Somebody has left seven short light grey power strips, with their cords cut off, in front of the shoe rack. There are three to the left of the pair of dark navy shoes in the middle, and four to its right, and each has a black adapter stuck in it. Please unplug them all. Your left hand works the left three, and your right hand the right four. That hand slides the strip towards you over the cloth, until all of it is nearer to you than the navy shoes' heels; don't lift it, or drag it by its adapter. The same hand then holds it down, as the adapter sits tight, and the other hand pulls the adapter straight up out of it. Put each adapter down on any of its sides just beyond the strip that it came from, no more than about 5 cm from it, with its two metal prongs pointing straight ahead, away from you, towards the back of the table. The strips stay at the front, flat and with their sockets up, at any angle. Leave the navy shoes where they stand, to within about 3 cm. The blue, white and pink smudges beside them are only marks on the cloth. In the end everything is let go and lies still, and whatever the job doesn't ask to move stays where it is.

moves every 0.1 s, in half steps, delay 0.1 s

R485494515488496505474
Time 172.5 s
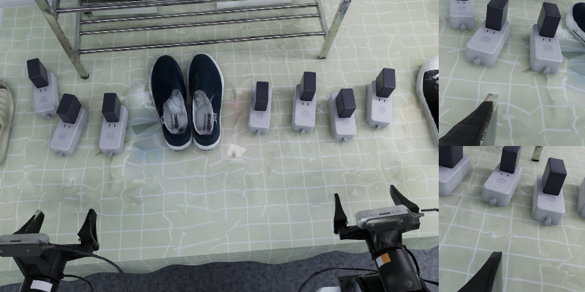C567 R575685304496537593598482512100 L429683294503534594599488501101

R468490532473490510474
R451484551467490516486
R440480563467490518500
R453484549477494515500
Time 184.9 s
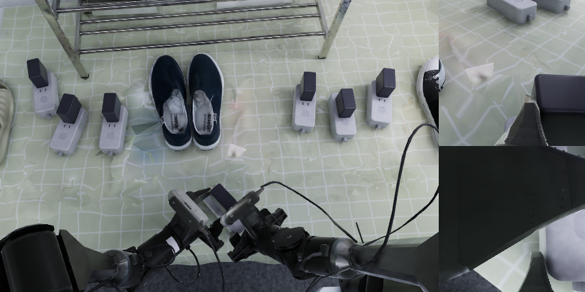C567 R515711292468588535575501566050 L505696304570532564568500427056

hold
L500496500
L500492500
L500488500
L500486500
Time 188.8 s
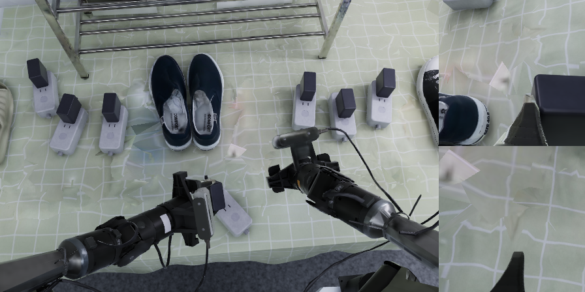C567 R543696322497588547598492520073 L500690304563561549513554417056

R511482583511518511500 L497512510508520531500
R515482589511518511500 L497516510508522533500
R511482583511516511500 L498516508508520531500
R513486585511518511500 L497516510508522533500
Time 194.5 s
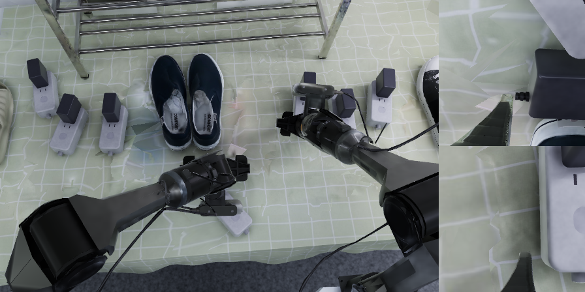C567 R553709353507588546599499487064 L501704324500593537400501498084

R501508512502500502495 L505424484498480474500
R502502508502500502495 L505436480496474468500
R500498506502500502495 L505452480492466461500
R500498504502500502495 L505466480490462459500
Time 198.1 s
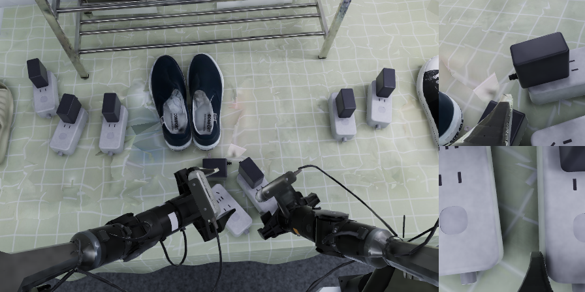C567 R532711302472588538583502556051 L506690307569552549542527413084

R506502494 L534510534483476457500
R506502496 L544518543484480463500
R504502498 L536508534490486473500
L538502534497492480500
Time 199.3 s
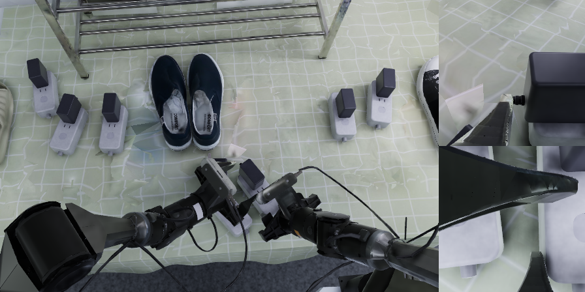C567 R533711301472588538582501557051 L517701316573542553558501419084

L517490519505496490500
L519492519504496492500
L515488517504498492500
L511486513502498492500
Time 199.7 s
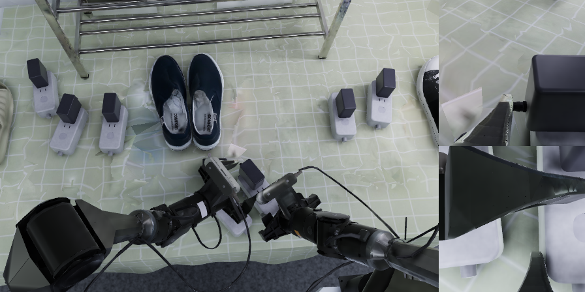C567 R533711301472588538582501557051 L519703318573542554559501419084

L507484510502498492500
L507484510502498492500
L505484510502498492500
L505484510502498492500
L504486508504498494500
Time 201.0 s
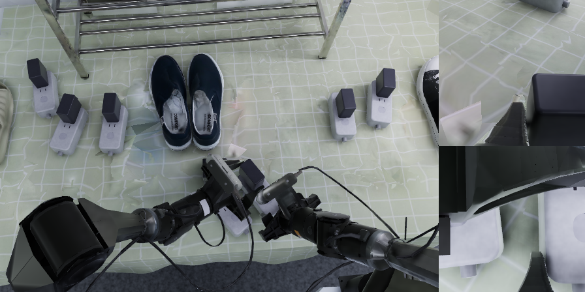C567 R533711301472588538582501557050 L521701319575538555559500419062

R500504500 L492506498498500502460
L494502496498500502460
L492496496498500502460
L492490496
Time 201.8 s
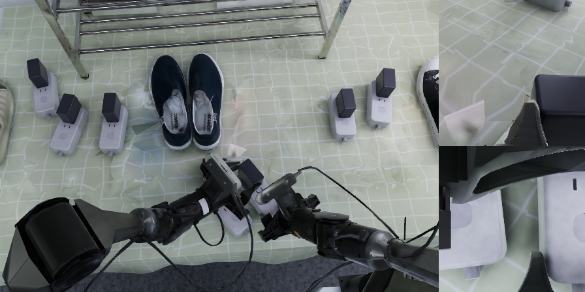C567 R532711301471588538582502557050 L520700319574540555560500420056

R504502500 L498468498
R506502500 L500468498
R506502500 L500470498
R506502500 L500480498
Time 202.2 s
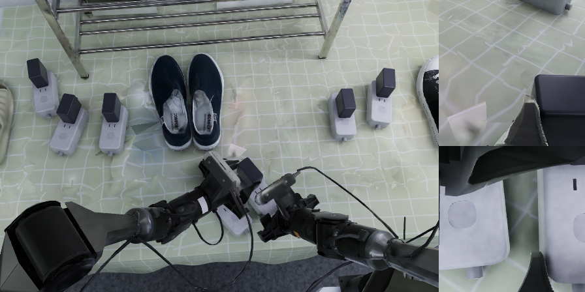C567 R531711301471588538581502558050 L519698319574540555560499420056

R504502500 L500488498
R504502500 L500488498
R504500500 L500488498
R504502500 L500492498
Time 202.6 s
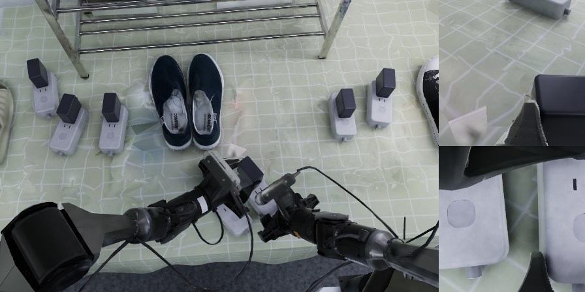C567 R532711301471588538581502558050 L520696319574539555560499420056

hold
hold
hold
hold
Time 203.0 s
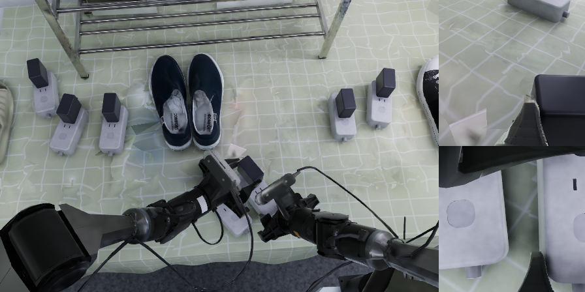C567 R532711301471588538581501558050 L520696319574538555560499420056

R504498500500502498525 L485492489500500502505
R504496498500502498525 L471482478
R505474490500502500515 L462478474505506512500
R497448480502498506500 L460480474513510523500
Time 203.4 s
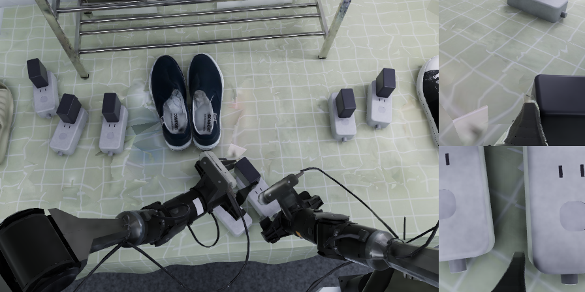C567 R534712301475589538583499556072 L518694318574539555560500420056

R505426484502500508500 L473488482516514531500
R512412493502504508500 L485498491516516535500
R506424500503502510500 L494504496512512529500
R517438525506508508500 L502502502513512525500
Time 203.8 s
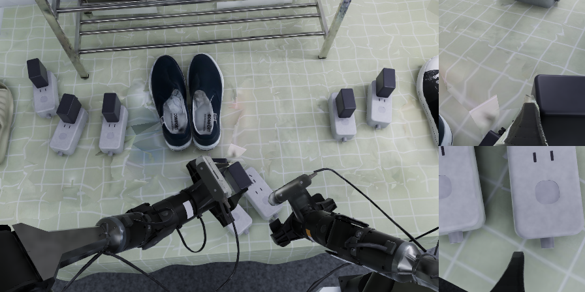C567 R540704297479591537585498552073 L513691314572546552551516416056

R525446550508514506500 L506498504515514525500
R527450558510514505500 L506496506513512523500
R528456566512514505500 L508496506513514525500
R532460572512516503500 L508498508514514527500
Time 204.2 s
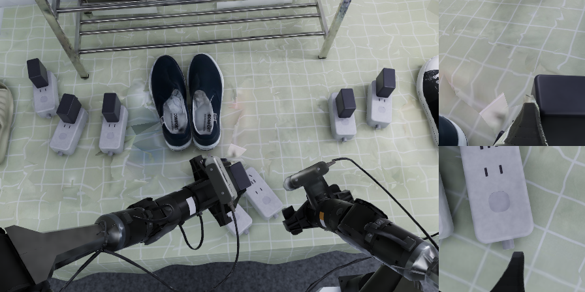C567 R547699302485591537590498543073 L513691314568553550541529414056

R530464572512514503500 L508498508513514525500
R531466576514514503500 L510500507513516525500
R537472578512514501500 L510500507511516525500
R533472576514514503500 L510500507511514525500
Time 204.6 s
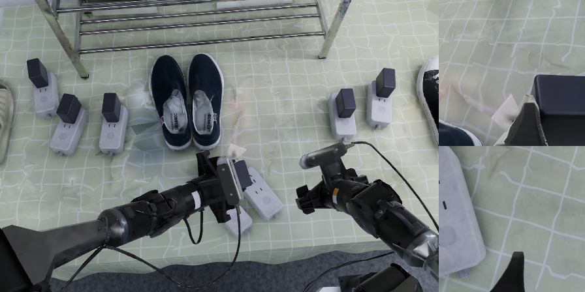C567 R556696311491591540594495533073 L514691316565559548528540413056

R533472582516514503500 L510502509511516525500
R537474588518514503500 L510506507512518527500
R535472586518512503500 L512508507509516525500
R539474588520512503500 L510512507508518527500
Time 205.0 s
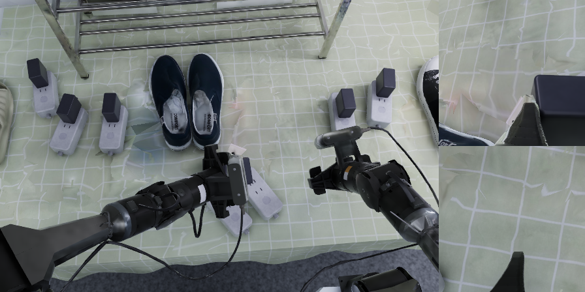C567 R563697319496592539597494524073 L514690317561563547516549414056

R543476591520514503500 L510512507508518529500
R541476587520514503500 L510512505506518526500
R543480589520516503500 L512512507508520529500
R546486593518516505500 L512512507508524529500
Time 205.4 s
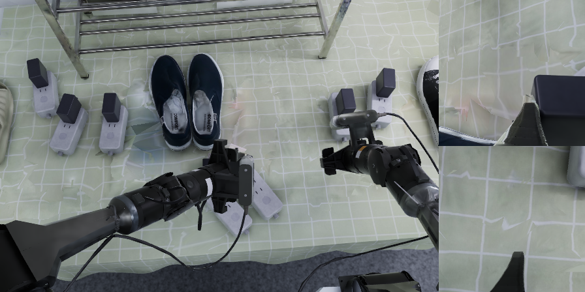C567 R572698329499592540599495513073 L515690319555570545497556417056

R537486582518512503500 L510512505505518522500
R522496573518512505500 L510512505504520526500
R510506567517514509500 L507512510506522530500
R507498555516510505500 L507512512508526535500
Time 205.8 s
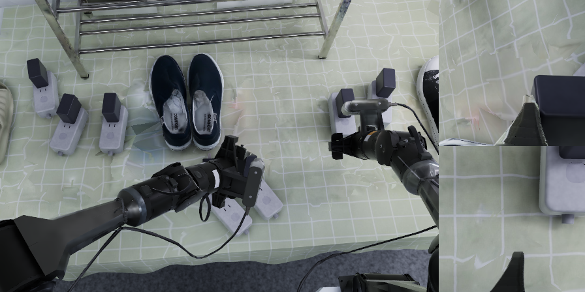C567 R577701337500592540600498504073 L517691320550575542479558422056

R503484544518506503500 L507512512510530537500
R502474538518502499500 L505514514508532537500
R502472536516500497500 L505514514508532539500
R502474534516500499500 L503514514508532539500
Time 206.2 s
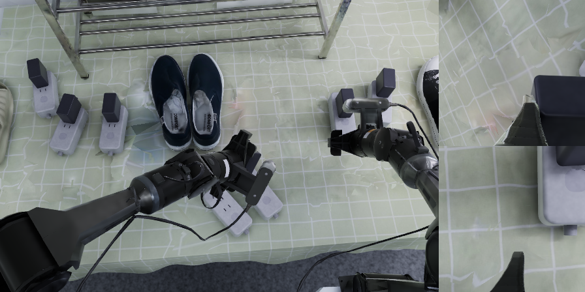C567 R577703339499591541600501500073 L518691323544581540458557430056

R500474534516498499500 L501514514508530537500
R500478526514498499500 L501514514508532537500
R501484516508500498500 L501514514508534537500
R500490508 L501514514506534538500
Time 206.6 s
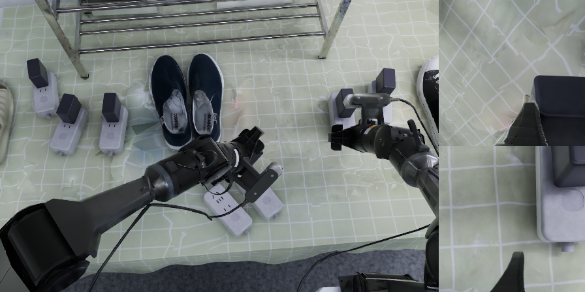C567 R577701343499589545600501500073 L518691326533587537433549445056

R500494504 L501514512506534538500
L501516512506534538500
L501518510506534538500
L501520510506534538500
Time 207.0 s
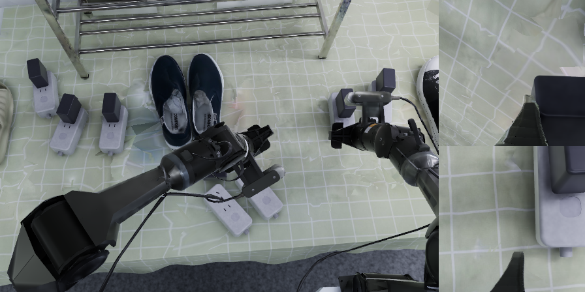C567 R578701343499589546600501499073 L518692330523591536415536461056

L499520510504534538500
L499526510504536538500
L499530510504536538500
L500546508504534538500
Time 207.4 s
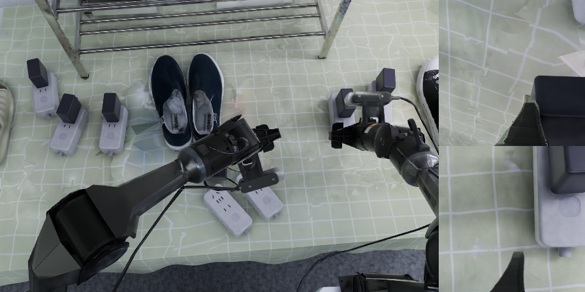C567 R578701343500589546600501500073 L518693332513592536405522477056

L500558506502532536500
L500548502500522526500
L500546498499512518500
L500542496497506510500
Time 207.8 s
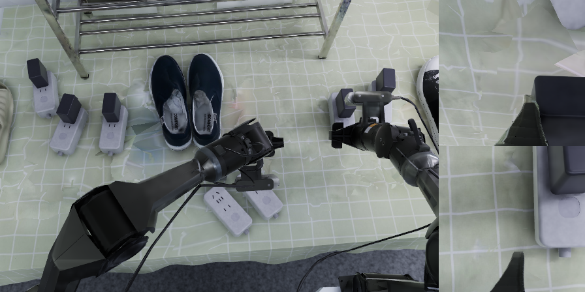C567 R578700343500589546600501499073 L519701335503593536400505496056

L502542494498504508500
L500540492498502508500
L502534492498502506500
L502532492
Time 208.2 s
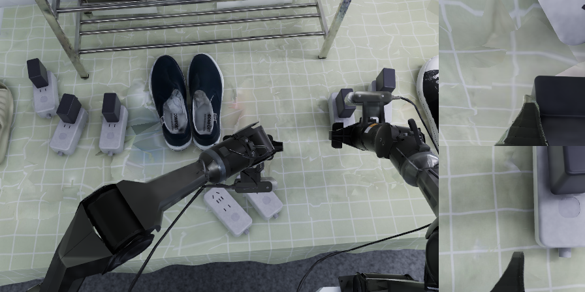C567 R578700343500589546600501500073 L518705335501593536400501498056

L502532492
L502534492
L500534492
L500532492
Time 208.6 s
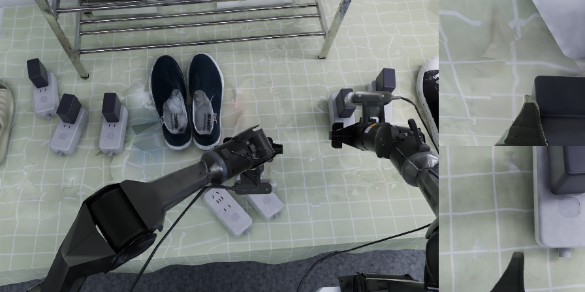C567 R578700343500589546600501500073 L518708335500593536400501499056

L500526494
L500520494
L500516492
L500516492
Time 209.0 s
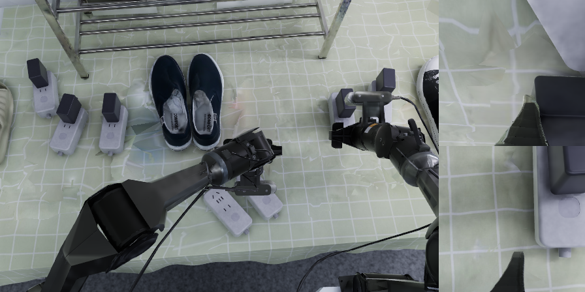C567 R578700343500589546600501500073 L518709335501593536400501499056

L500516494
L500514492
L500512494
L500508496
L500504498
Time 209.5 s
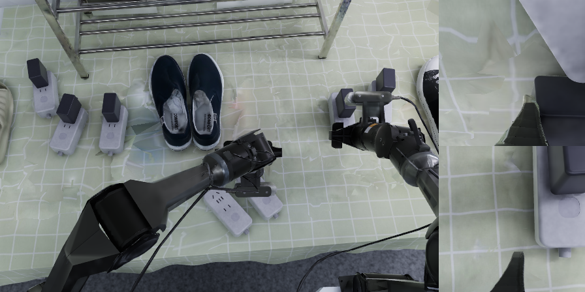C567 R578700343500589546600501500073 L518711334500594535400500499056

hold
hold
hold
R499518510500500500495 L504496500500500500523
R501536522500500500495 L508490500500500500523
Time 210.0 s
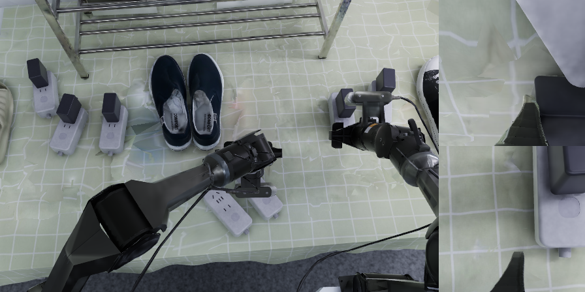C567 R578700343500588547600501499072 L518711334499594535400500499060

R500546528500500500495 L508470498500500500513
R498550526500500500495 L506454498500500498500
R499542520500500500495 L500434492498494492500
R497534516500500500495 L501414488499488486500
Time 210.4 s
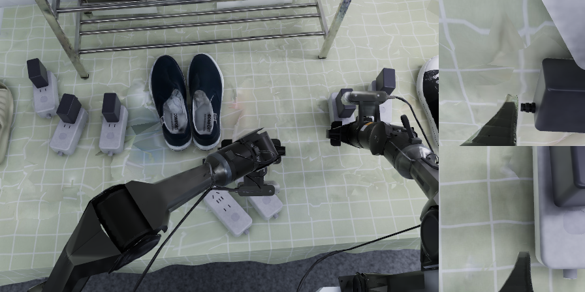C567 R578706347500588547600500499065 L520708334500593536400501498078

R497528512498500502495 L503418488497488484500
R496518508498500502495 L505432482495482476500
R496512504498498500495 L505446476492474469500
R498510500498500500495 L506460472490468465500
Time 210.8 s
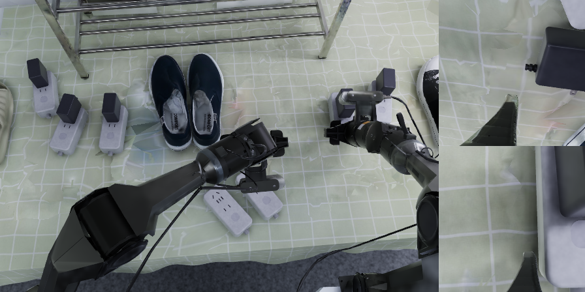C567 R578709349500588547600500499059 L520696332506593536401510491078

R498510498498500500495 L510470473490466461500
R498510498498500500495 L510478475488466461500
R498510498498500500495 L512482475488464459500
R498510498498500500495 L511484477488464459500
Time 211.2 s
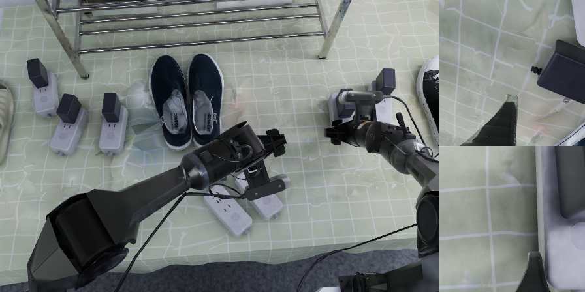C567 R578709350500588548600500499052 L521692327517593533407526473078

R498508498498500500495 L511486477488464459500
R500506498498498500495 L511486479488464459500
R500506498498498500495 L513486479488464459500
R487506479498496500508 L513486479488464459500
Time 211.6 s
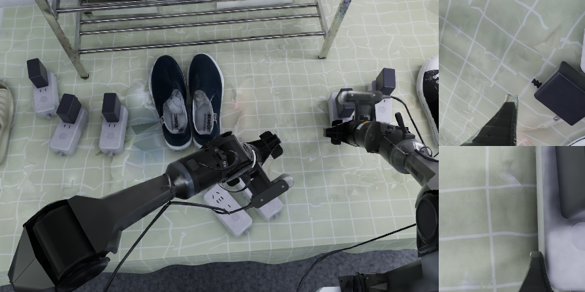C567 R578709350500588548600500499051 L522692323527591533419540457078

R476506463498494502500 L513486477486466459500
R462508438498490502500 L515486477486468459500
R451508419496486502500 L515486477488470461500
R458508427494488502500 L513486483492476469500
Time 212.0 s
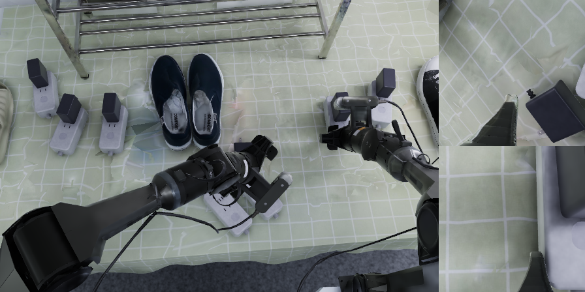C567 R574709346498587549600500503051 L524692319539586534440551439078

R461508423494486502500 L513486485492478471500
R459508417494486502500 L511486485490478469500
R459506415494484500500 L509486487490478469500
R459506413494482500500 L509486485490478469500
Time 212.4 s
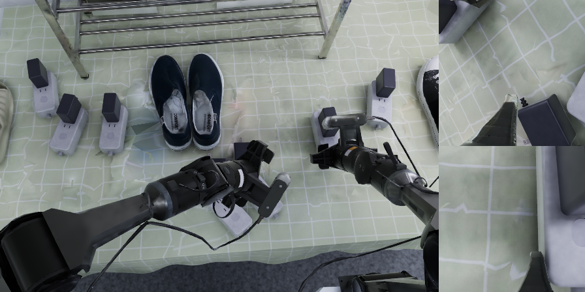C567 R567710335494587549599500512051 L524692316546582535455555430078

R461506412494480500500 L511484485490478469500
R463506414496480500500 L511484487490478469500
R465504412496480500500 L511484487488478469500
R467504410494478500500 L509484487488478467500
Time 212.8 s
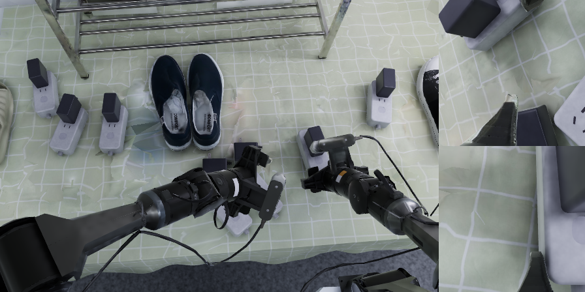C567 R560710322489587548597500523051 L525692314553577536472556422078

R471506416494478500500 L507484488490480469500
R475506416494478500500 L507484488486476465500
R477504416496478498500 L509484487484474461500
R482504425496480498500 L509484485483474457500
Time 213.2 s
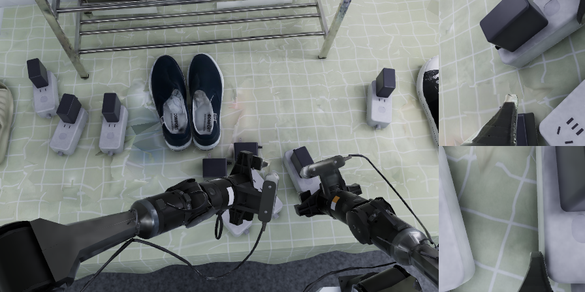C567 R554710310482587545593501536051 L526692311560571538489554416078

R490506435496484498500 L507482484481474455500
R499506458496490498500 L507482486479474455500
R503506476 L507480488479476453500
R507504486 L509480490481478455500
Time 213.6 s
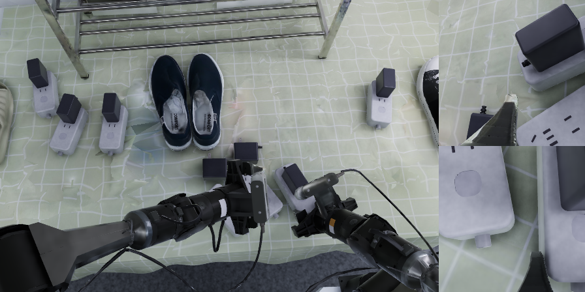C567 R551710302478587543589501545051 L526692308568562540513544411078

R509504489 L508480492481480455500
R509504489 L510484495479480455500
R509504489 L512488497477480455500
R507504490 L518500501475482456500
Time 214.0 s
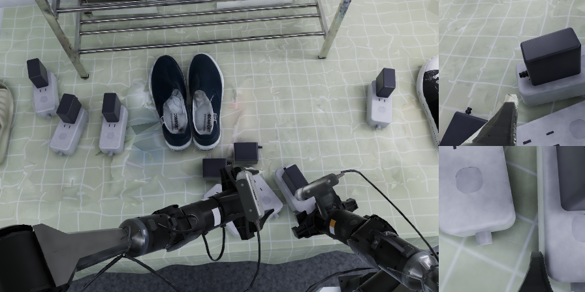C567 R551710301478588543589501545051 L527691306576549542532528410078

R504504492 L524506505475482456500
R504504494 L539514518478484461500
R504504496 L549520525482486467500
R502504496 L539512524489490477500
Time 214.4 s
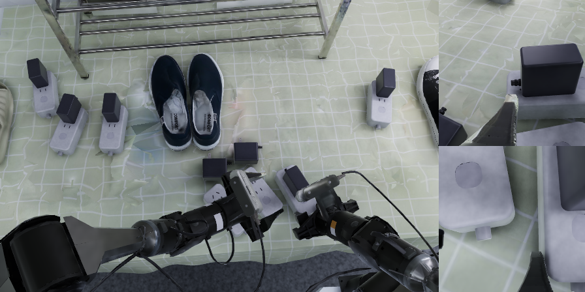C567 R552710301478588543589501545051 L531694307581539543544508410078

R502504498 L538506526495492484500
R502502498 L536504526499494488500
R502502498 L531502524501496490500
R502502498 L527502522500496492500
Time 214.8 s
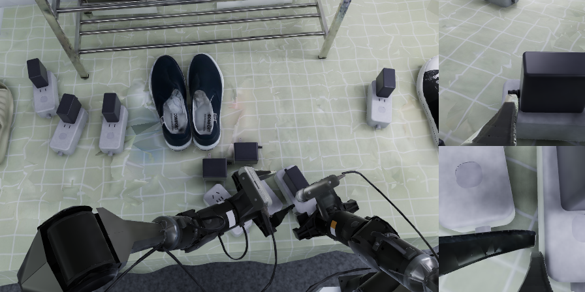C567 R551710301478588543589501545051 L537698310582535544547502412078

L525502520500496492500
L523502519500496494500
L517498517500498494500
L515496515500498494500
